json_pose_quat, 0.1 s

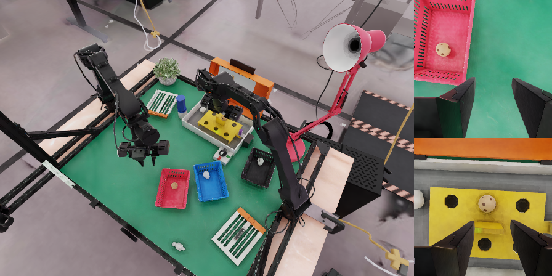R 207 -34 100, 30 0 -95, 3 -100 1, 37. L -163 71 117, -28 -25 -93, -58 81 -4, 37. Camera -389 -344 914, 46 31 -83, 55 -83 0
{"right": {"position": [0.207, -0.034, 0.100], "rotation": [0.001, 0.988, 0.013, 0.153], "gripper": 0.037}, "left": {"position": [-0.163, 0.071, 0.117], "rotation": [0.171, 0.295, -0.937, 0.077], "gripper": 0.037}}

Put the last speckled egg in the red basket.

{"right": {"position": [0.212, -0.031, 0.096], "rotation": [-0.004, 0.988, 0.006, 0.155]}, "left": {"gripper": 0.038}}
